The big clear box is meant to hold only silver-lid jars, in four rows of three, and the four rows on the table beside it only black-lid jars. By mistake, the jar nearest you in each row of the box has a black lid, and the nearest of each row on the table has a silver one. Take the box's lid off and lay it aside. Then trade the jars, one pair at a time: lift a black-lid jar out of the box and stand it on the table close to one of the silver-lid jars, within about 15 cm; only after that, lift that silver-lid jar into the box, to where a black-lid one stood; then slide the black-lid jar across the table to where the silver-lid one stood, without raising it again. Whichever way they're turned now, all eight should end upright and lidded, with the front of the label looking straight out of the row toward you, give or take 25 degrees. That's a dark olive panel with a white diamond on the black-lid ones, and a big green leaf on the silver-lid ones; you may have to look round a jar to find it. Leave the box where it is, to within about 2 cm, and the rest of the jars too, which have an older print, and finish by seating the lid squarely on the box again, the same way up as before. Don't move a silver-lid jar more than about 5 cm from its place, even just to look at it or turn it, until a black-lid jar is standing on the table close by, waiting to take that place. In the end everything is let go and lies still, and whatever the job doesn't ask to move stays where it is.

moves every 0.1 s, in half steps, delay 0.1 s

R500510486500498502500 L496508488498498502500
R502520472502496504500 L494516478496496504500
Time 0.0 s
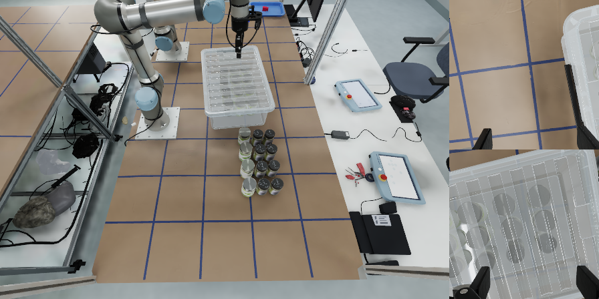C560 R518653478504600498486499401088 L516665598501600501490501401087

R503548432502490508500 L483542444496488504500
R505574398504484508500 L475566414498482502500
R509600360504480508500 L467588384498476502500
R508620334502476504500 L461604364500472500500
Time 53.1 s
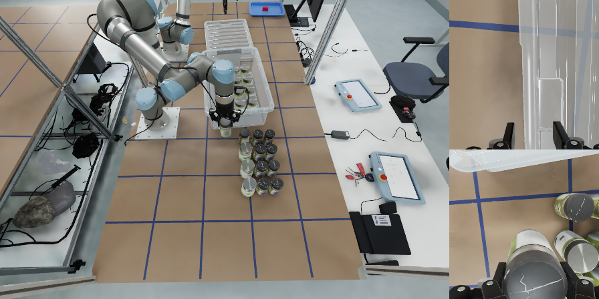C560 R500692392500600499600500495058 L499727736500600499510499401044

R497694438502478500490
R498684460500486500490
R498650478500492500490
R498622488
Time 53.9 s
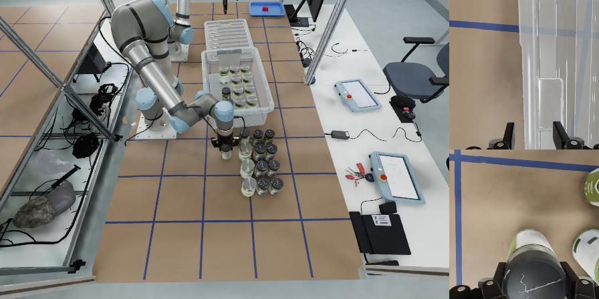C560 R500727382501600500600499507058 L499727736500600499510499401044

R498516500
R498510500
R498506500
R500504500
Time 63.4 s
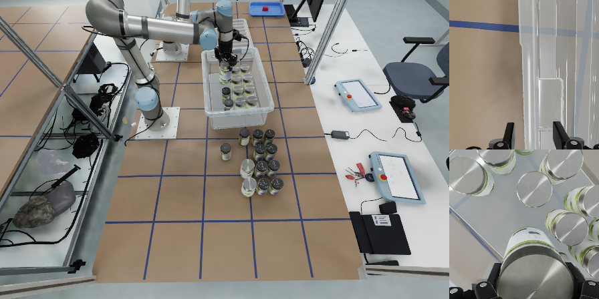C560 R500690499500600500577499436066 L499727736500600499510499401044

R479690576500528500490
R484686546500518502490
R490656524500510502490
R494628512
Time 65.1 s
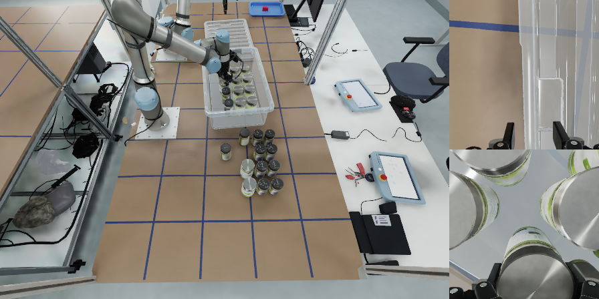C560 R497727511500600500566500425066 L499727736500600499510499401044

R500500500500500500514
R500500500500500500514
R500498500500500500514
R500482500500500500510
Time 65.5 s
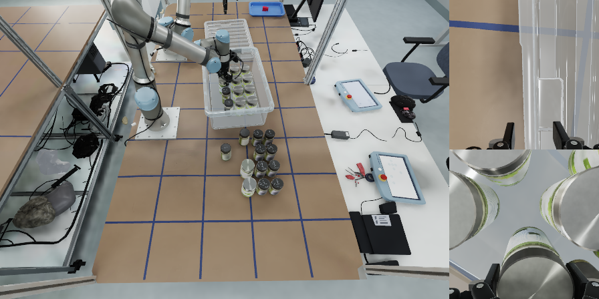C560 R497728511500600500566500425075 L499727736500600499510499401044

R500466500
R500420492
R502376486500502498500
R497350446500508498467
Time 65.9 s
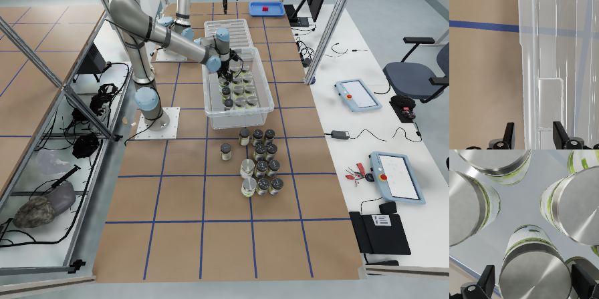C560 R497724510499600500566500425080 L499727736500600499510499401044

R495336406500514498467
R489356358500522498467
R484378322500530500490
R482414294500534500482
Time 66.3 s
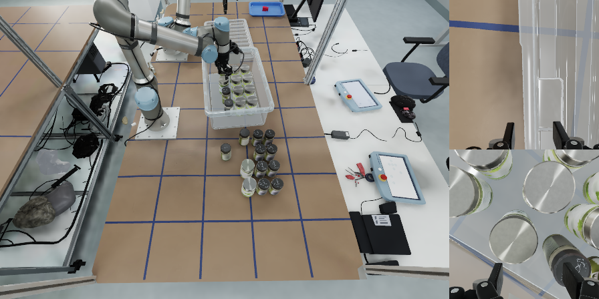C560 R496706501500600500562500421058 L499727736500600499510499401044

R478444278500536500500
R476466270500538500500
R476482266500538500500
R476490264500538500500
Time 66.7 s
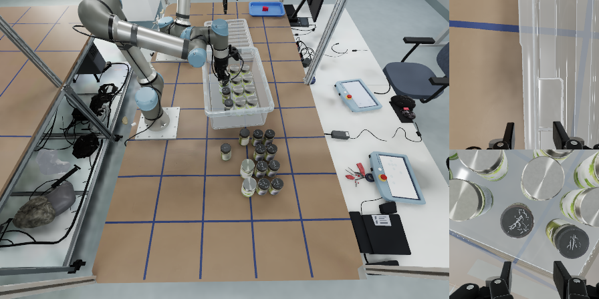C560 R495698474500600500549500413047 L499727736500600499510499401044

R476494264500538500500
R476496264500538498500
R474498262500538498500
R476498262502538490500
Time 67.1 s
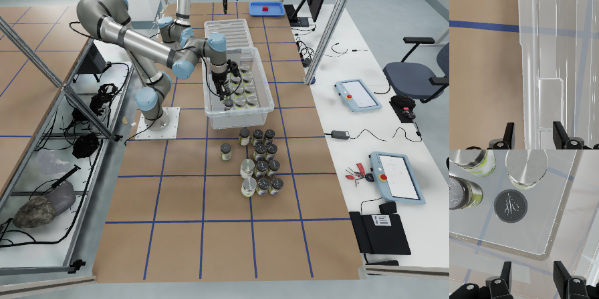C560 R492697446500600500534500406047 L499727736500600499510499401044

R476500262506538480500
R478508262506538472500
R478516262506538466500
R480538272504538462500
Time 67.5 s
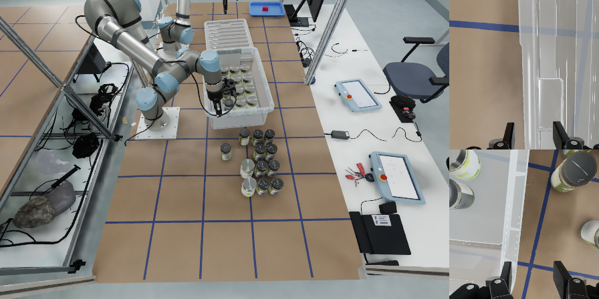C560 R490698417506600502519500402047 L499727736500600499510499401044

R480558282502536462500
R484580322502530460500
R487596360502522460500
R491588408500514460500
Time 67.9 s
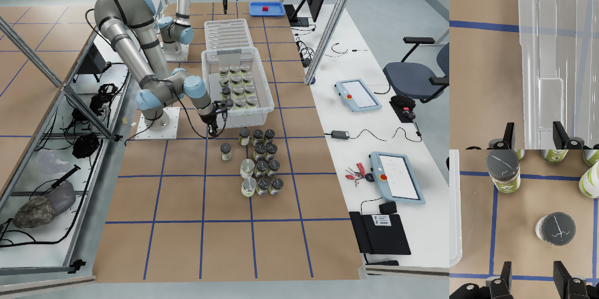C560 R488704391522597501504500400047 L499727736500600499510499401044

R495574444500508460500
R498550470500504470500
R498530486500502480500
R500516494500502488500
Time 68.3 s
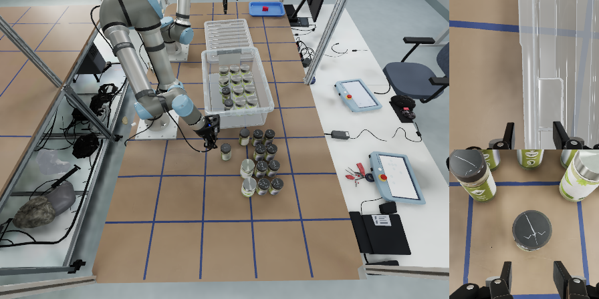C560 R487714383537593500499500400047 L499727736500600499510499401044

R500506498
hold
hold
hold
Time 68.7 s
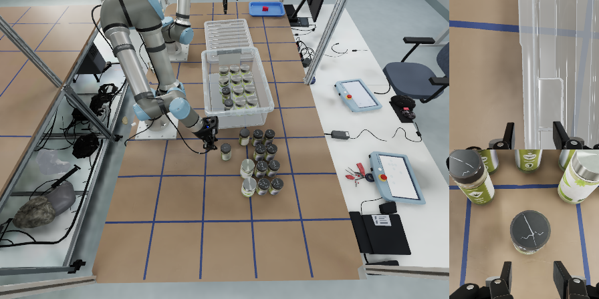C560 R487715382541591500498501400047 L499727736500600499510499401044

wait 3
R500516500
R500532500
R500576502
R502614502
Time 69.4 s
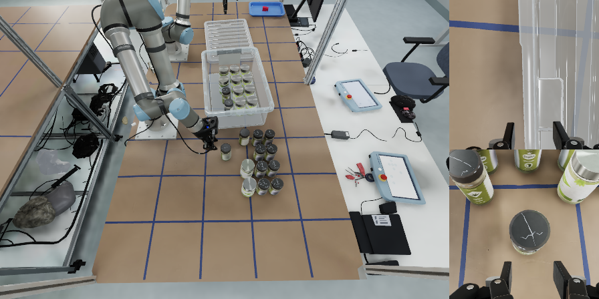C560 R487717382541591499498500400047 L499727736500600499510499401044

R512632502
R520636502
R536606502
R550574504
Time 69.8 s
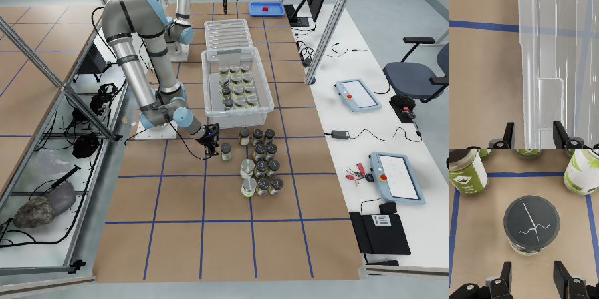C560 R489731382541591499498500400047 L499727736500600499510499401044

R572544503
R590524501
R608512497
R618506497
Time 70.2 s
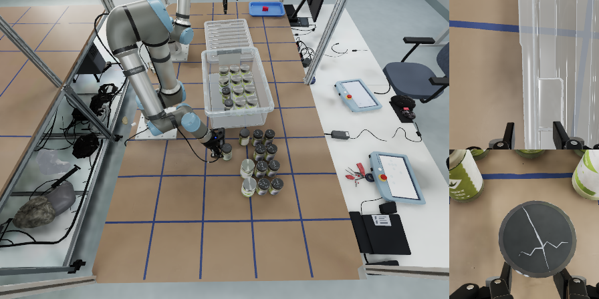C560 R496737382541591500498500400047 L499727736500600499510499401044

R624504497
R626502499
R608502499
R590502499
